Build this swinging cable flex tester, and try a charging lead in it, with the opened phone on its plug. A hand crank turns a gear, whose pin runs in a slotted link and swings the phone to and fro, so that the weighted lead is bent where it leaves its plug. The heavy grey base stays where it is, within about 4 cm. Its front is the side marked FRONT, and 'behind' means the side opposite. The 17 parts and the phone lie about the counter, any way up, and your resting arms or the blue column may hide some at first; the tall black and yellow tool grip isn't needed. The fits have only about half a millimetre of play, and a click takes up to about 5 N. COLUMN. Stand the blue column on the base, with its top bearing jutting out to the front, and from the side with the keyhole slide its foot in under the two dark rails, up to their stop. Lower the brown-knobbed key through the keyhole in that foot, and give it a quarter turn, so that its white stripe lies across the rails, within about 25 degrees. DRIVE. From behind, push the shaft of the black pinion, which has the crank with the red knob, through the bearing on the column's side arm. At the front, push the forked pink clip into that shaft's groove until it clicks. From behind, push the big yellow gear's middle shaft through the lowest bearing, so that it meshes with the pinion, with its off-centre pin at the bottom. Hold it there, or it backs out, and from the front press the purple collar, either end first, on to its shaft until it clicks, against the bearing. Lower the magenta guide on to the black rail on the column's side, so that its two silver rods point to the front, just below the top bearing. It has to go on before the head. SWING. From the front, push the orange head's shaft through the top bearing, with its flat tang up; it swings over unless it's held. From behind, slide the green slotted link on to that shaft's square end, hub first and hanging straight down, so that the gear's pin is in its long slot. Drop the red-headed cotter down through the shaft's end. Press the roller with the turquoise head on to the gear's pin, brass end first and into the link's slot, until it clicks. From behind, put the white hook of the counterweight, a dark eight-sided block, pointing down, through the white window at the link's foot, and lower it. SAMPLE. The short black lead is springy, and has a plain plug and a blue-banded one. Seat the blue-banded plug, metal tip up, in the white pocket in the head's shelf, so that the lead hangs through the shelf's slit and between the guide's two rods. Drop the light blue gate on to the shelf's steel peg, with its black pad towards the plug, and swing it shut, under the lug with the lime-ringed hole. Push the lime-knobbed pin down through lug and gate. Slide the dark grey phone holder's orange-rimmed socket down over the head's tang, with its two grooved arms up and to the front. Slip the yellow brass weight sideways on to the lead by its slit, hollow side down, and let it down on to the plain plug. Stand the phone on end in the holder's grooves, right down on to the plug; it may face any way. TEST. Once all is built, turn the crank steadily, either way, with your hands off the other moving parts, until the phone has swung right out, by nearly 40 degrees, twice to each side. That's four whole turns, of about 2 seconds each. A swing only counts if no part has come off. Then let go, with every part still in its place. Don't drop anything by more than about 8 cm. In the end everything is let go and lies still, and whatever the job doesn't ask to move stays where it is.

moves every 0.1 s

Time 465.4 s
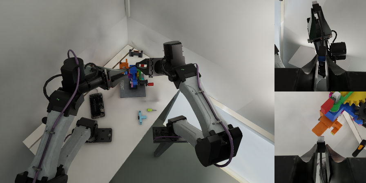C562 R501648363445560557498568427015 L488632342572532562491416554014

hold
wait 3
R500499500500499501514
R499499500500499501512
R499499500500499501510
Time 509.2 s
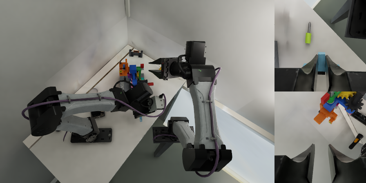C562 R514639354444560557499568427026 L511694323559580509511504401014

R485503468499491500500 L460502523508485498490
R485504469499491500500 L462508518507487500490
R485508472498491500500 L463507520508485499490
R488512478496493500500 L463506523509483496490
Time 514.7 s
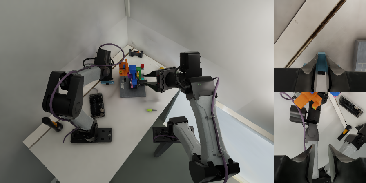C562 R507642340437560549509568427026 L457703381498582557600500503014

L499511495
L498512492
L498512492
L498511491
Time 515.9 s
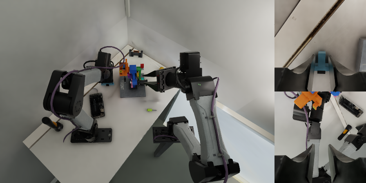C562 R507642340437560549509568427026 L456706380498583556600501503026

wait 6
L500497499
L500494498
L500485496
L499475493
R500500498500499497500 L499460490502500499500
R501500496501498495500 L499448489505500497500
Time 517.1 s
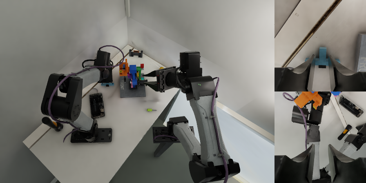C562 R507641340437560549509569428026 L456701377498583556600501503026

R502501495501498494500 L499452489504500497500
R503503496500497489500 L498455484503500497500
R503503495500496485500 L496458480502500497500
R503502496501495483500 L495456476503500497500
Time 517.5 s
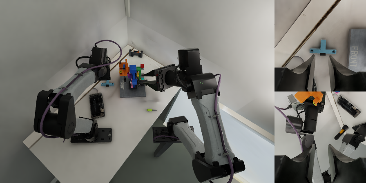C562 R506638339439563548517570430026 L455688374499579561600499503026

R501503501501496482509 L495452476505501496500
R498503505501496481509 L496452476505501495500
R495502509501496480506 L496454474504501495500
R492501516502496480500 L495455473504501495500
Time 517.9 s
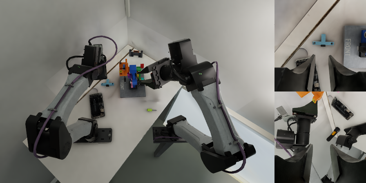C562 R502635340444570544533568435035 L454674368501574567600496503026

R489501521503496480500 L495456472504501495500
R487501524503495481500 L495456471504501495500
R484503528504494481500 L495456470504501495500
R482504530504493481500 L495457469504501496500
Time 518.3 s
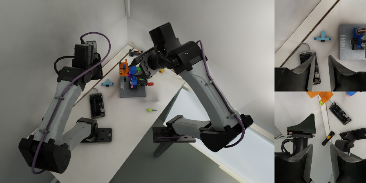C562 R494633347451577541548563439035 L452661362503569572600493503026

R479506530504492482500 L494458469505501496500
R479507529505491482500 L494459468505501495500
R479510529505491483500 L494459468505500495500
R479514529505490482500 L495459468506501495500
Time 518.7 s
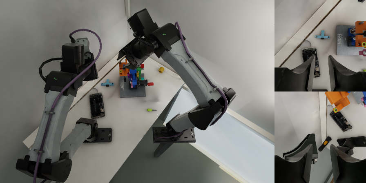C562 R483633357457581540561559447035 L450648355504563577599490503026

R489513520504493486500 L498471475504502497500
R489517519505493486500 L497473475504501497500
R487520520505492485500 L498470474505501497500
R480521527507490484500 L496463472507501496500
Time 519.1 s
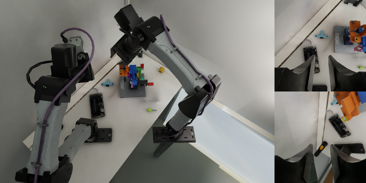C562 R475637363461583540571555455035 L449639349504559581599488504026

R478530529507489482500 L497465474508500496500
R481536528507489481500 L498472477507501496500
R482534527508489483500 L500479480505502497500
R483534526510489483500 L501487485503502497500
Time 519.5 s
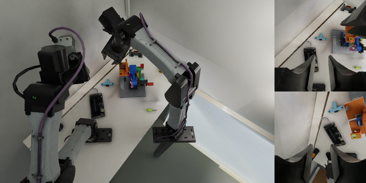C562 R467647369469587539583545466035 L447631344504553585599485505026

R484537525510489483500 L502491488502502498500
R485539523510490483500 L503493490502503499500
R487542522510490483500 L503493491503503499500
R490544520511490483500 L503492492503503499500
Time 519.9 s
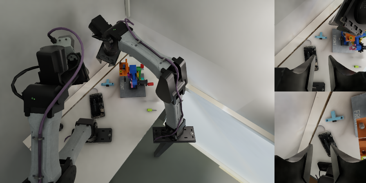C562 R460658373475588542591536478035 L447631343504554584599484505026

R492547518510491483500 L503491492503503499500
R498539514508493485500 L503492493503503499500
R500544512507494485500 L502495495
R502548511507494484500 L501499498
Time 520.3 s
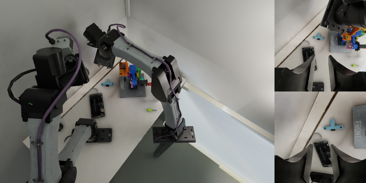C562 R457667376480586546595529487035 L448629342507551586598483502026

R501555509507493482500
R501546508506494484500
R503545507506495485500
R505540507506495486500
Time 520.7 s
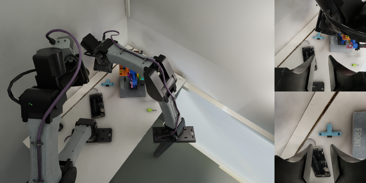C562 R455678377485586549598520495035 L448629342507551585599483502026

R507541506506496486500
R507541505505496486500
R508538503505497486500
R508529504504498488500
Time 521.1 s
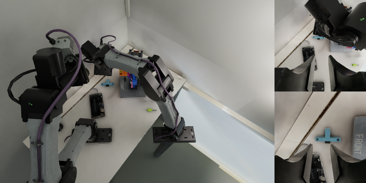C562 R454686377489585551599514499035 L448629342507551585599483502026

R509525503504498489500
R510524503503498490500
R511525502503498489500
R511527500502498489500
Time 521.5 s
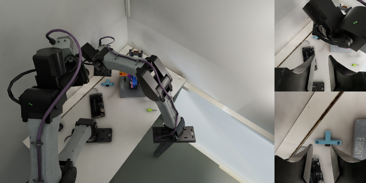C562 R453688378489584553599512501035 L448629342507551585599483502026

R511528500502498489500
R512528499502499489500
R512525500502499489500
R512522500501499490500
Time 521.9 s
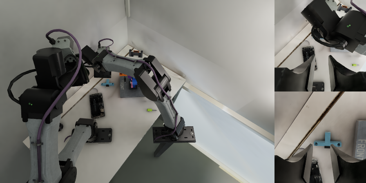C562 R453691378490584554599510502035 L448629342507551585599483502026

R512520500501499490500
R513518500501500491500
R513518500501500491500
R513517500501500491500
